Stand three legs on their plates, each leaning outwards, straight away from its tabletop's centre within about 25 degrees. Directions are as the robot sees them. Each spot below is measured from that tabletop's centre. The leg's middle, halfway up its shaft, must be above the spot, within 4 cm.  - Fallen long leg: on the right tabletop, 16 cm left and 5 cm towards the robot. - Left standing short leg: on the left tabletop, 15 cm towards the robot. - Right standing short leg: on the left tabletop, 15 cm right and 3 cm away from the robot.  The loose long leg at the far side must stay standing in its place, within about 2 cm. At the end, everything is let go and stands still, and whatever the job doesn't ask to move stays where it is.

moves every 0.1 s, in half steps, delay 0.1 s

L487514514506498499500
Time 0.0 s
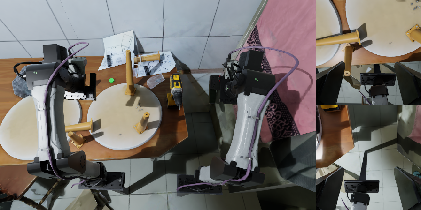C558 R564645344502586550600500496087 L426646348500588548600501497087

L475528527514496498500
L463544543522496497500
L456542555532496496500
L463528561536500498500
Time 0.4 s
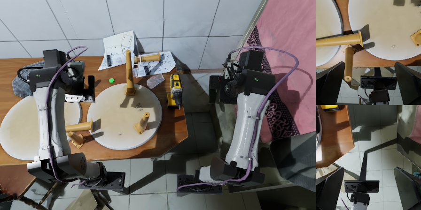C558 R564645344502586550600500496087 L420655351498587549600500503087

L464522569542502497500
L462522573544504497500
L458526573544504497500
L471510562538506500500
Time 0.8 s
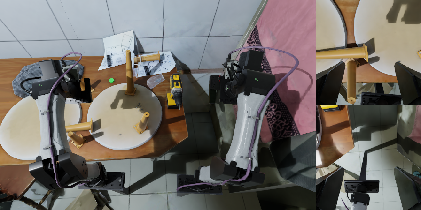C558 R564645344502586550600500496087 L412666358497580560600498508087

L471506566538506500500
L466508568540506499500
L456522570542504499500
L468512558534504500500
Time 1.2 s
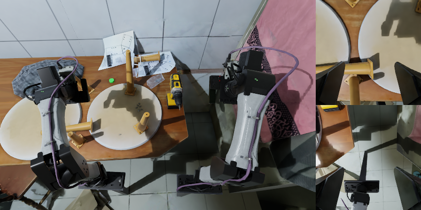C558 R564645344502586550600500496087 L406671364497573569599496509087

L469512564534504500500
L464514573536504500500
L452532574536502496500
L463524561530502495500
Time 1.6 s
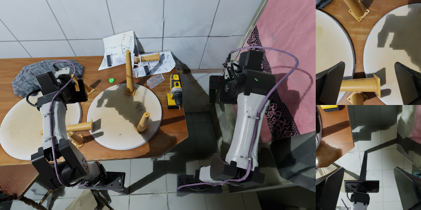C558 R564645344502586550600500496087 L399678372495563577599495510087

L463516563532502494500
L461510567538502496500
L455520568538500494500
L464518556531500492500
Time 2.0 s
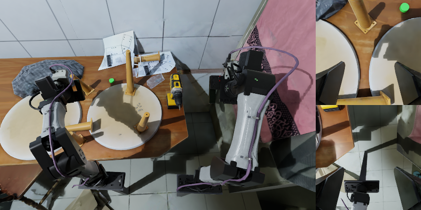C558 R564645344502586550600500496087 L392685380494555583599491512087

L474508555528502495500
L482496554528504497500
L485500548524504497500
L488504540520502496500
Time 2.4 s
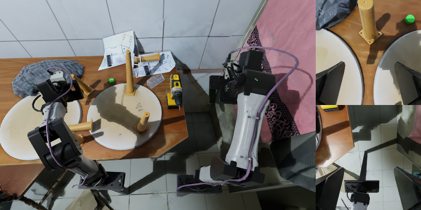C558 R564645344502586550600500496087 L389687386494548588599490512087

L490504533516502496500
L493502527514502496500
L495502525512504497500
L495502523512504497500
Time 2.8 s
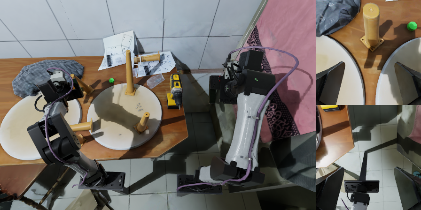C558 R564645344502586550600500496087 L387689389493545589599489513087

L495502523512504497500
L495500523512504497500
L496496519512504497500
L498492516510504497500
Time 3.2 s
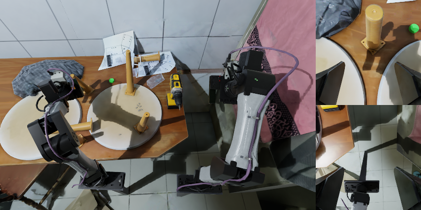C558 R564645344502586550600500496087 L386691391493543590598488513087

L499490512510504497500
L501492510508504497500
L501492510508504497500
L501494508508504497500
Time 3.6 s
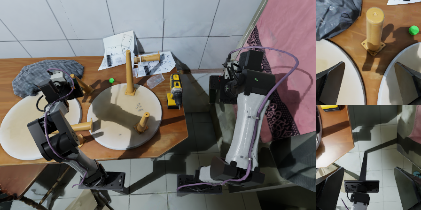C558 R564645344502586550600500496087 L386690392493542591598488513087

L501494508506504497500
L500496504
hold
hold
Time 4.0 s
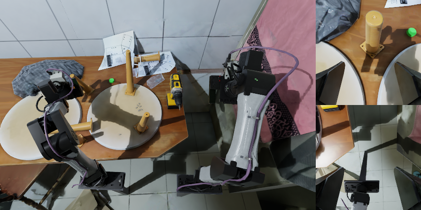C558 R564645344502586550600500496087 L386690392495540592599487511087

hold
hold
hold
L504504518498494496500
L510510535495488494500
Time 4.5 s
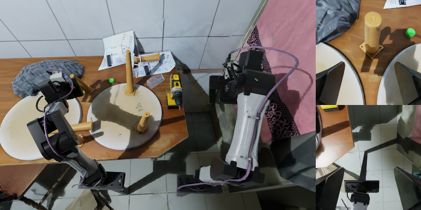C558 R564645344502586550600500496087 L386691393496540592598485511087

L506516554495488494500
L501514560498490498500
L492510555498490502500
L487506544500490504500
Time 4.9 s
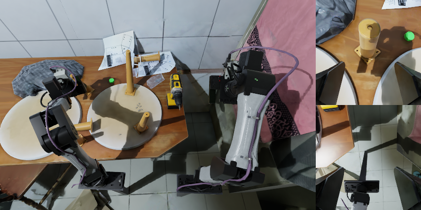C558 R564645344502586550600500496087 L388695400497542591598482512087

L488500540501490506500
L491494529503492506500
L493494527503492506500
L493494525501494506500
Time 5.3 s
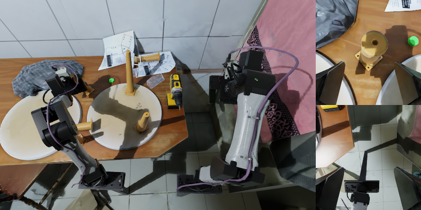C558 R564645344502586550600500496087 L387696404495542590597482514087

L493494527501494506500
L493496527501494506500
L496498521500494504500
L496500521500494504500
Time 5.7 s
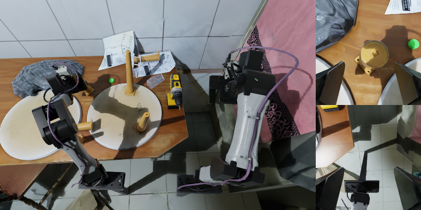C558 R564645344502586550600500496087 L387697406495542591597482514087

L496498521500494504500
L496494519501494506500
L496490517501494506500
L495490513501494506500
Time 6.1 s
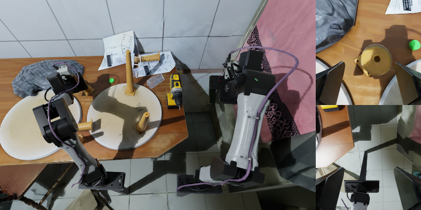C558 R564645344502586550600500496087 L387698407495542590597481514087

L495490513501496506500
L497492510501496506500
L497492510501494506500
L497494508500496504500
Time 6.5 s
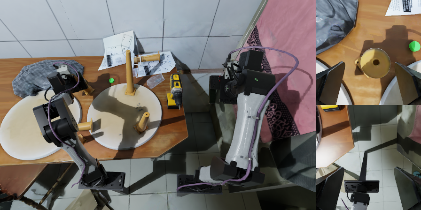C558 R564645344502586550600500496087 L386697408494542591597482515087

L496496504
L496498502
hold
L500502498500500500460
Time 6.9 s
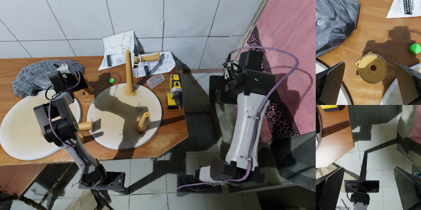C558 R564645344502586550600500496087 L386696409492542591597484516079

L500502500500500500460
L500502500500500500460
L500502500500500500460
L502500500500500500460
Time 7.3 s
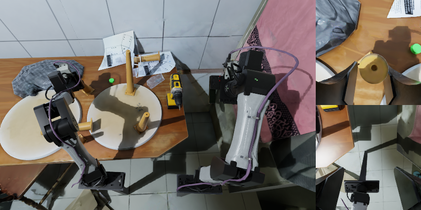C558 R564645344502586550600500496087 L386697409492542591597484516032

L500500498500500500468
L502500498500500500468
L502500498500500500468
L500486498
L500474498
L502452498
L502430498
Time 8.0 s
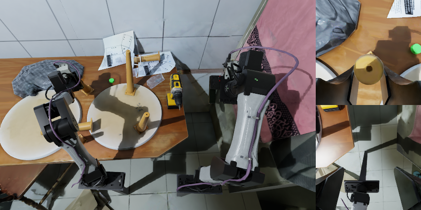C558 R564645344502586550600500496087 L386696409492543590597484517032

L502422498
L502420496
L503430494
L503440494
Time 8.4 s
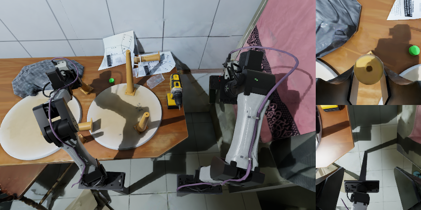C558 R564645344502586550600500496087 L385692410492544590597483517032

L503450494
L503450494
L504448496506500503490
L502448498506500503490
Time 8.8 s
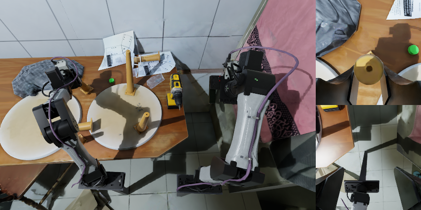C558 R564645344502586550600500496087 L386692409492545589597483517032

L502450500506500503490
L500466500506502503490
L502488500
L502508498
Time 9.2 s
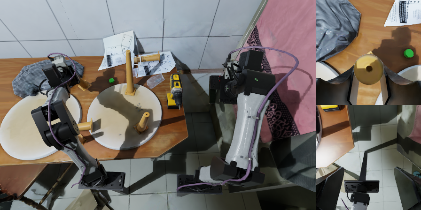C558 R564645344502586550600500496087 L385684409491541591597485517032

L502512498
L502512498
L502512498
L502512498
L502512498
L502512498
L502512498
L502512498
L494500483496498496490
L484488468496496496490
L472482445495492494490
L457472424495488494490
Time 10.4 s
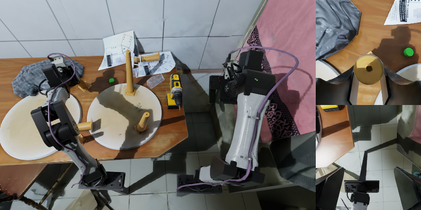C558 R564645344502586550600500496087 L383685405490544589597483520032

L459466426498488496490
L461468426500488498490
L467478425498490496490
L464484418498490496490
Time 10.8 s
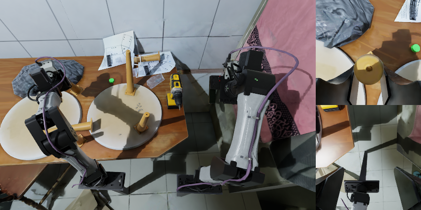C558 R564645344502586550600500496087 L375681393483545588594482528032

L475486438498492496490
L477484438500492498490
L476484434500492500490
L469484421500490500490
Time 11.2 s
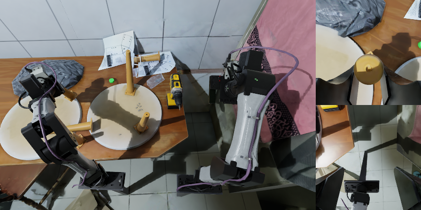C558 R564645344502586550600500496087 L371681385479546586592480533032

L471484439500492500490
L473482441500492502490
L477484436500494500490
L473486423500492500490
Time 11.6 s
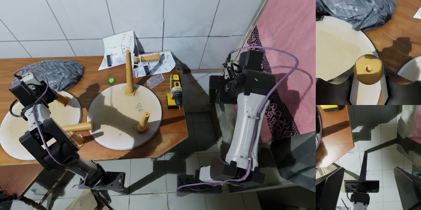C558 R564645344502586550600500496087 L364679373472546584589480540032

L477484438500492502490
L479484440502494502490
L481486436502494502490
L475486422502492500490
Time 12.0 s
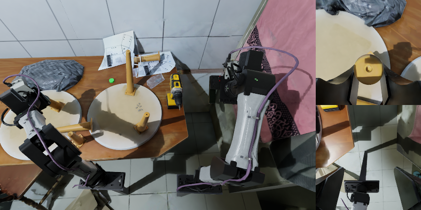C558 R564645344502586550600500496087 L358677363466545583587480546032

L479486438500492502490
L481486442502494502490
L483492438502494502490
L477494424502492500490
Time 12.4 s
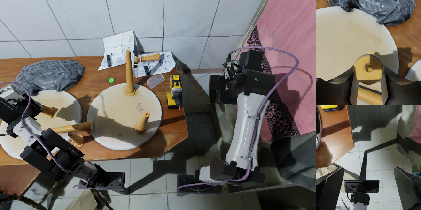C558 R564645344502586550600500496087 L353676352460544581583481552032

L481492440500494500490
L481494444502494502490
L481498442502494502490
L473500427502490502490
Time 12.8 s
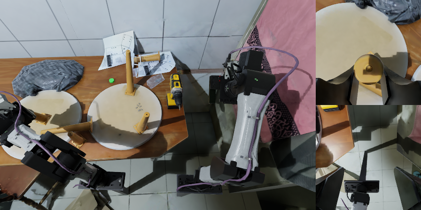C558 R564645344502586550600500496087 L348676344456543579580480556032

L477496444502492504490
L478500448502494504490
L476506446502494504490
L466510435503490506490
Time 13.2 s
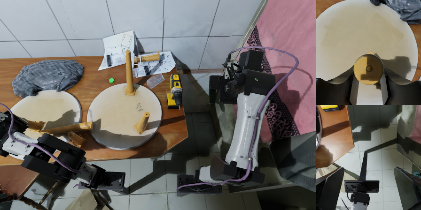C558 R564645344502586550600500496087 L343677332449543574575480563032

L470508449501492506490
L471516455501492506490
L466524452501492506490
L461534442501490506490
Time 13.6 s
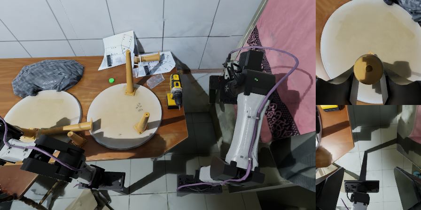C558 R564645344502586550600500496087 L339679324444542571571481567032

L464532450500492504490
L476534470500496504490
L482532486
L486536487
